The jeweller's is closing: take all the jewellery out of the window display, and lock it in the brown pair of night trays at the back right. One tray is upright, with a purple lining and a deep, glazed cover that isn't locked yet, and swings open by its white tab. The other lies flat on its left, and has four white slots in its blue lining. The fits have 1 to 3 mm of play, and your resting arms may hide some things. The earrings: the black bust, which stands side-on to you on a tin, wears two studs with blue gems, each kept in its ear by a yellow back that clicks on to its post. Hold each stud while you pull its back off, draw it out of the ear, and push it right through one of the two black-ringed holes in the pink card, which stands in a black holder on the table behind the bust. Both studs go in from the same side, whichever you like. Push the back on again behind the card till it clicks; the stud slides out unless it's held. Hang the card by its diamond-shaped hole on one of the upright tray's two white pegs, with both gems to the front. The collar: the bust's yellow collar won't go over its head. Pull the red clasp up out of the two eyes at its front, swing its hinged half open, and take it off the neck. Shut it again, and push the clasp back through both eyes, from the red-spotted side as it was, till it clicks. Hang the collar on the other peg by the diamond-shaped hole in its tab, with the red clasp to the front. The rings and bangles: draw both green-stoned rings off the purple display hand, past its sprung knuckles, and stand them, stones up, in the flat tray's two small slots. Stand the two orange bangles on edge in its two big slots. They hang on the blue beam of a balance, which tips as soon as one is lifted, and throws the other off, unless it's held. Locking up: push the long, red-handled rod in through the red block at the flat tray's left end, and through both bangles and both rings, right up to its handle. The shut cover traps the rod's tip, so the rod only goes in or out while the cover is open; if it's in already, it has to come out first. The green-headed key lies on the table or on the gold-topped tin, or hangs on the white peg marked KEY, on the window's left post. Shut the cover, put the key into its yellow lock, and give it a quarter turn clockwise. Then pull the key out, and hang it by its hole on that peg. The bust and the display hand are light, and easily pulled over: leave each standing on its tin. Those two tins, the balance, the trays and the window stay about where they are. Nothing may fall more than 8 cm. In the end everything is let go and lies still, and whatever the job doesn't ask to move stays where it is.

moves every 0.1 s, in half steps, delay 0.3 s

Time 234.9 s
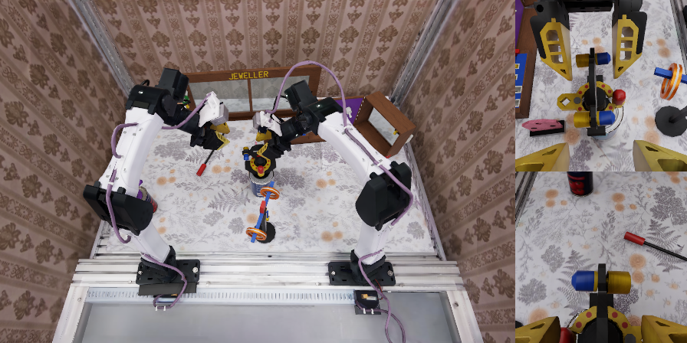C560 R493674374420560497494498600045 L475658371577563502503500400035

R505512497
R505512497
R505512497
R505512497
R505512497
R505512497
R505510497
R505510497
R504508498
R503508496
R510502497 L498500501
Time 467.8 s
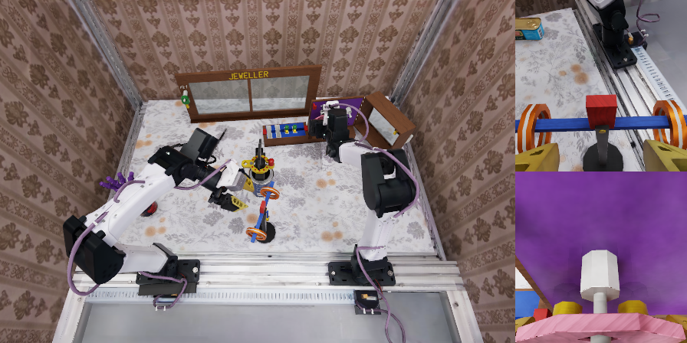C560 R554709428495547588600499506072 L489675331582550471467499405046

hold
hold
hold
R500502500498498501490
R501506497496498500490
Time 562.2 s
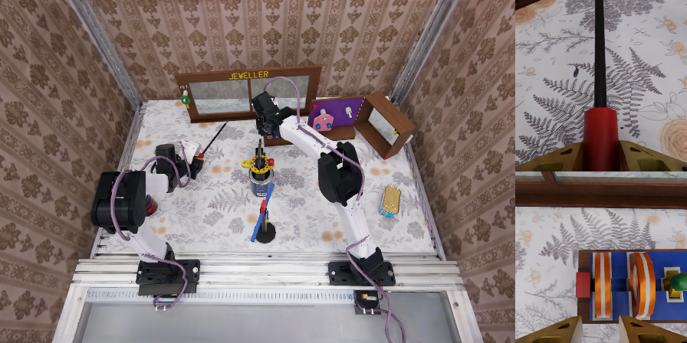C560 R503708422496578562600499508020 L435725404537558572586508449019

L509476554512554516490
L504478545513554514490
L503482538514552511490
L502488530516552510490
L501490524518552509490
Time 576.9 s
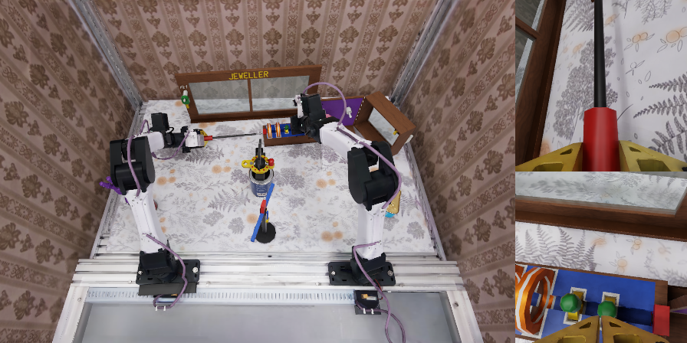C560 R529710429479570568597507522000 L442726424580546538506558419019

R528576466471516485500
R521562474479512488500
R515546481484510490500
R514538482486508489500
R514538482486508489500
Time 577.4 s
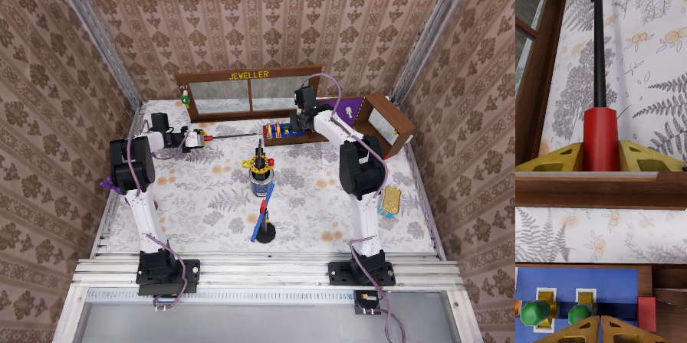C560 R532717430491582556599504510000 L442727424580546538506558419019

R514538482486508489500
R514536482487508491500
R514536482487506491500
R514536482487506491500
R512536483487506491500
R511536481487506491500
R511536481487506491500
R511536481487506491500
R511536481487506491500
R511536481487506491500
R512532483488506490500
R509524487490504494500
R503510492496502495500
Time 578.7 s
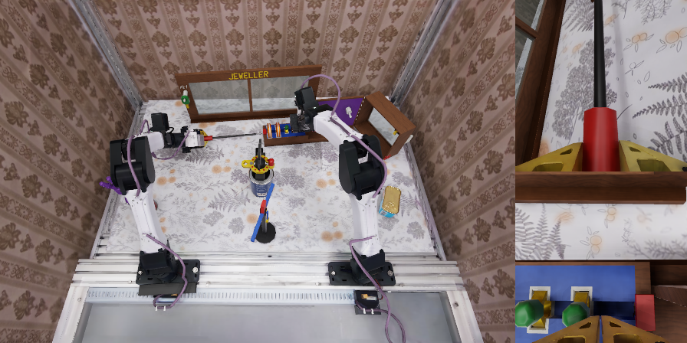C560 R533718430492583555600503509000 L442727424580546538506558419019

R500502496
hold
R496502497
R494506496
R494510496
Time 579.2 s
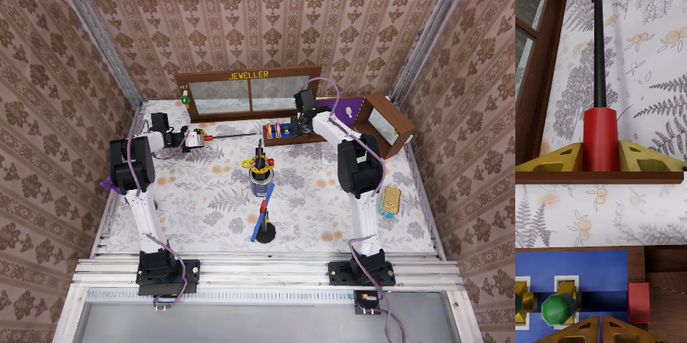C560 R534722428496586552600501507000 L442726424580546538506558419019

R494514496
R493524486493498499500
R492532479488498499500
R491538473486498498500
R490542465481496498500
R489544459479496499500
R489552450475494499500
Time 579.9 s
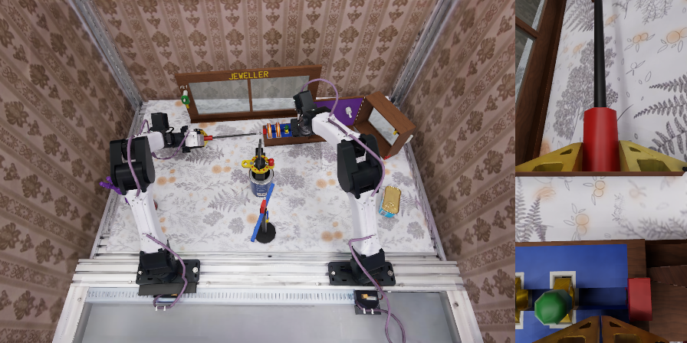C560 R535724428497587550600500506000 L442726424580546538506558419019

R488562444470494499500
R487566437468494498500
R488570435466492499500
R489574432465492497500
R489578427463492498500
R489582423461492497500
R489586419459492498500
R489586419459492498500
R490590416456492497500
R488594412454492498500
R488594412454492498500
R488594412454492498500
R488594412454492498500
R488594412454492498500
R488594412454492498500
R488594412454492498500
R488594412454492498500
R488594412454492498500
R488594412454492498500 L501500502
R488594412454492498500 L504500503501500502490
R488594412454492498500 L508500503
R488594412454492498500 L513502503
R488594412454492498500 L515502504
R488594412454492498500 L516500505
R488594412454492498500 L516500505
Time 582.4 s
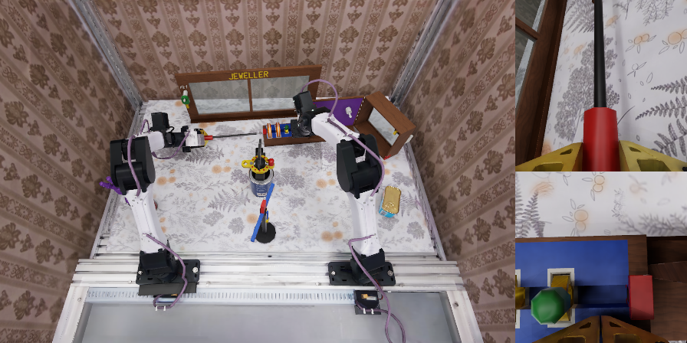C560 R535724427497587550600500506000 L442726424580546538505558419019

R488594412454492498500 L516498505
R488594412454492498500 L518500505
R488594412454492498500 L518500505
R488594412454492498500 L518500505
R488594412454492498500 L517500503498500501490
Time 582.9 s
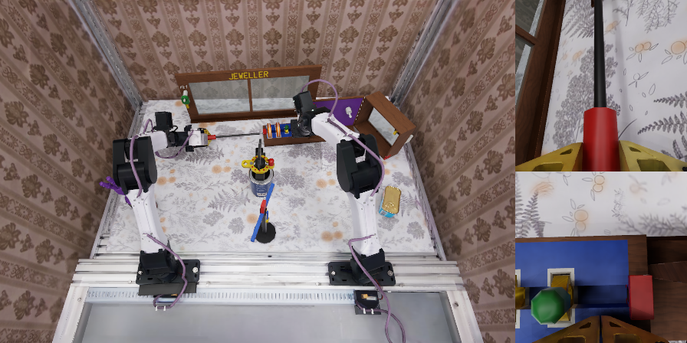C560 R535724427497587550600500506000 L446726425580547538505558419019

R488594412454492498500 L515500504
R488594412454492498500 L515500504
R488594412454492498500 L517502503
R488594412454492498500 L517502503
R488594412454492498500 L515502504
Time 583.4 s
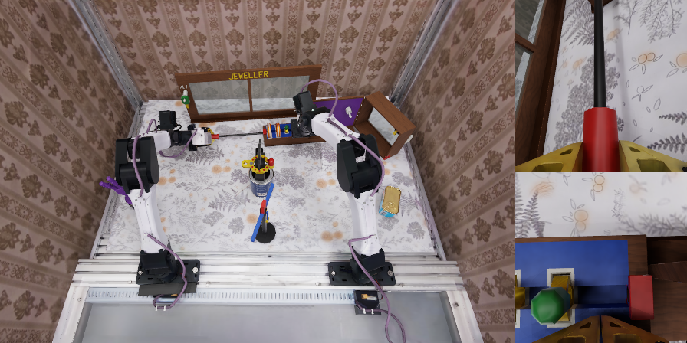C560 R535724427497587550600500506000 L449726425580547537504558419019

R488594412454492498500 L513502505
R488594412454492498500 L509502505
R488594412454492498500 L506502504
R488594412454492498500 L504502503
R488594412454492498500 L502500504
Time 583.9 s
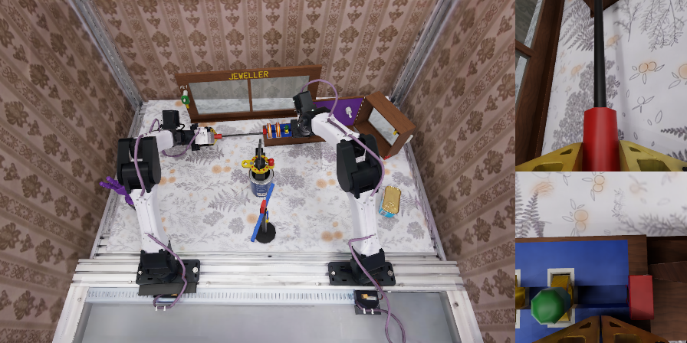C560 R535724427497587550600500506000 L451726426580548537504557418019

R488594412454492498500 L502500504
R488594412454492498500 L502500504
R488594412454492498500 L502500504
R488594412454492498500 L502500504
R488594412454492498500
R488594412454492498500
R488594412454492498500
R488594412454492498500
R488594412454492498500
R488594412454492498500
R488594412454492498500
R488594412454492498500 L503502501
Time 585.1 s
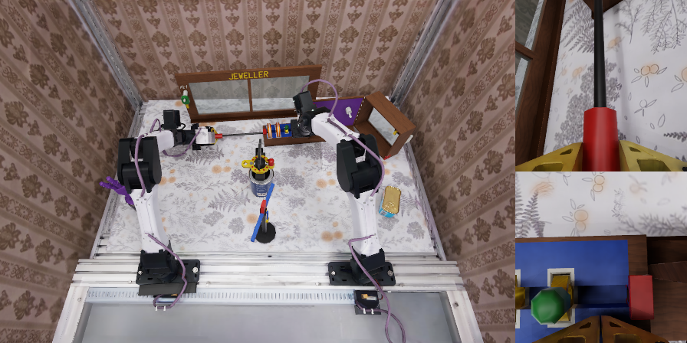C560 R535724427497587550600500506000 L452726426580547537504557418019

R488594412454492498500 L505504502
R488594412454492498500 L512504501
R488594412454492498500 L515504499
R488594412454492498500 L513504500
R488594412454492498500 L514504497
R488594412454492498500 L514506497
R488594412454492498500 L514506497501498497490
R488594412454492498500 L514506497
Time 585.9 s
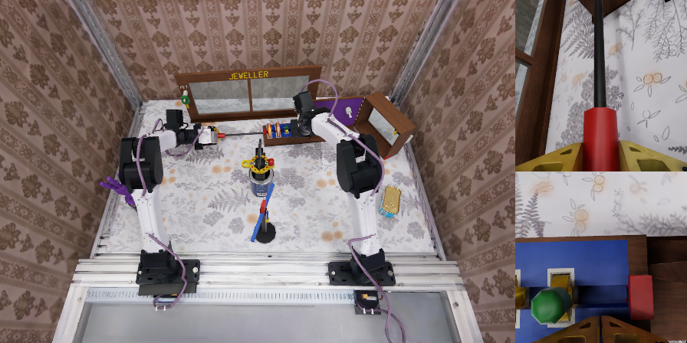C560 R535724427497587550600500506000 L454726426580548537503558418019

R488594412454492498500 L514504497
R488594412454492498500 L514504497
R488594412454492498500 L514504497
R488594412454492498500 L516504497
R488594412454492498500 L513504496
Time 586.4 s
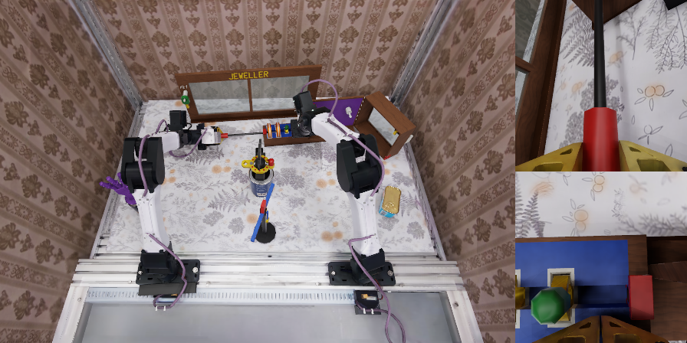C560 R535724427497587550600500506000 L458726426580547537504558419019

R488594412454492498500 L513504496499498498490
R488594412454492498500 L516504497
R488594412454492498500 L515504495
R488594412454492498500 L516504497
R488594412454492498500 L516504497
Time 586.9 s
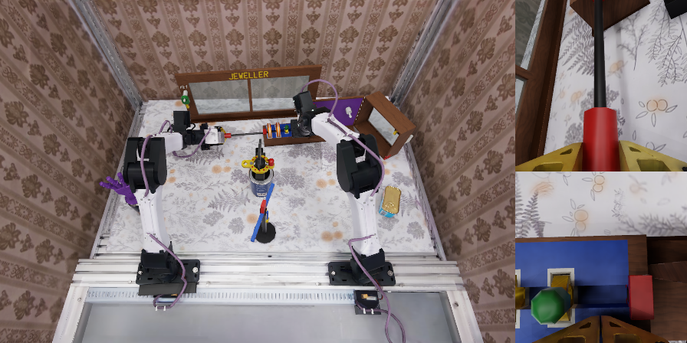C560 R535724427497587550600500506000 L461726426580547538505558419019

R488594412454492498500 L513504496501498497490
R488594412454492498500 L516504497
R488594412454492498500 L516504497
R488594412454492498500 L516502497
R488594412454492498500 L516502497
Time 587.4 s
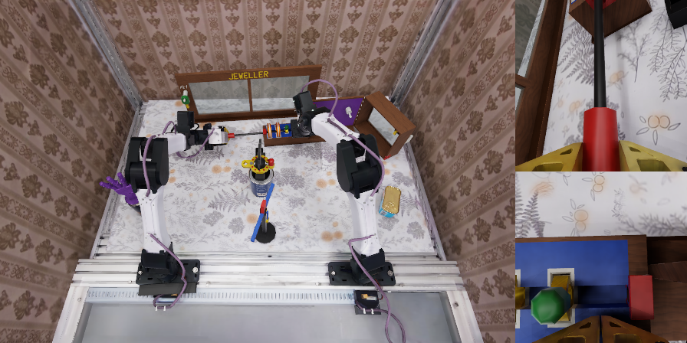C560 R535724427497587550600500506000 L464726426580546538506558419019

R488592412454492498500 L518504496
R488594412454492498500 L516504497
R488594412454492498500 L518504496
R488594412454492498500 L518504496
R488594412454492498500 L518504496501500497490
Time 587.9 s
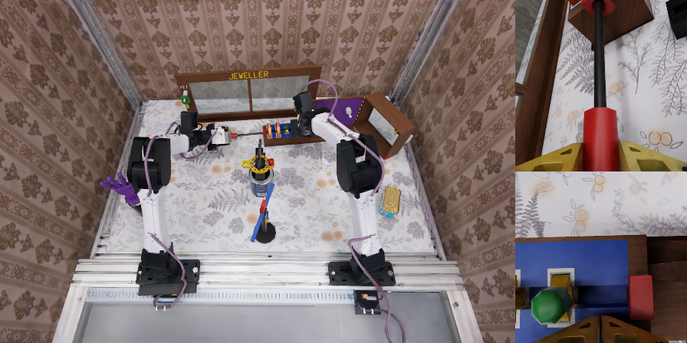C560 R535724427497587550600500506000 L467726426580546539506558419019

R488594412454492498500 L518504496
R488594412454492498500 L520506495
R488594412454492498500 L519504497
R488594412454492498500 L521506497503502496490
R488594412454492498500 L521506497
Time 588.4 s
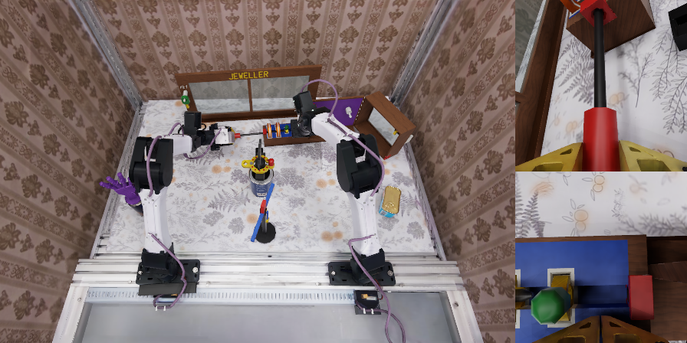C560 R535724427497587550600500506000 L470726426580546539507557418019

R488594412454492498500 L521506497
R488594412454492498500 L522506496
R488594412454492498500 L525506497505502496490
R488594412454492498500 L525506497504502494490
R488594412454492498500 L527506496504502494490
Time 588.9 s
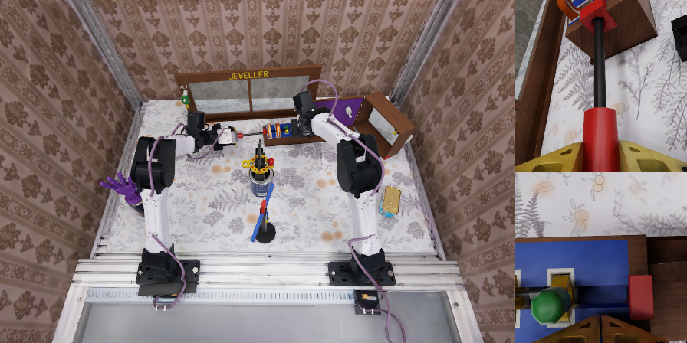C560 R535724427497587550600500506000 L473726426579546540507557418019

R488594412454492498500 L530506497502502495490
R488594412454492498500 L532506498502502495490
R488594412454492498500 L537506498502502495490
R488594412454492498500 L500500500500500500490
R488594412454492498500 L500500500
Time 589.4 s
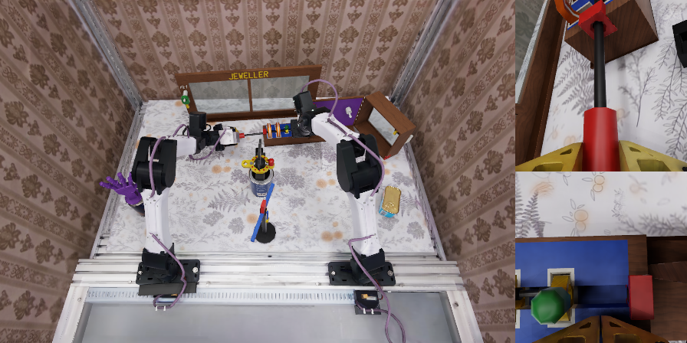C560 R535724427497587550600500506000 L474726426579546541508558419019

R488594412454492498500
R488594412454492498500
R488594412454492498500 L502500499
R488594412454492498500 L506500499
R488594412454492498500 L511500499
R488594412454492498500 L517500498
R488594412454492498500 L520500499
R488594412454492498500 L524500499
R488594412454492498500 L530500498501502497490
R488594412454492498500 L533500499
R488594412454492498500 L538500499
R488594412454492498500 L500500500500500500490
R488594412454492498500
R488594412454492498500
R488594412454492498500
R488594412454492498500 L505502497
R488594412454492498500 L506502495500502500490
R488594412454492498500 L509506491497504499490
R488594412454492498500 L514508488496506497490
R488594412454492498500 L516510488498504496490
R488594412454492498500 L518512487497504495490
R488594412454492498500 L520510486496504497490
R488594412454492498500 L521506488496504500490
R488594412454492498500 L522504487495504504490
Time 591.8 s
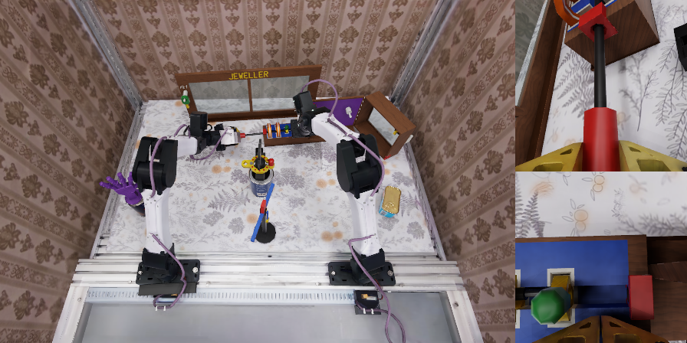C560 R535724427497587550600500506000 L475726426579546541508558419019

R488594412454492498500 L525502488496502506490
R488594412454492498500 L523504489496504502490
R488594412454492498500 L524508490496504500490
R488594412454492498500 L524510490496504497490
R488594412454492498500 L525512492496504493490
R488594412454492498500 L527510491496506495490
R488594412454492498500 L529508490496506497490
R488594412454492498500 L529504490496506502490
R488594412454492498500 L530502492495508504490
R488594412454492498500 L529504490495506503490
R488592412454492498500 L526506489496506502490
R488594412454492498500 L516510488496506497490
R488594412454492498500 L513510489497506495490
R488594412454492498500 L514510488497506495490
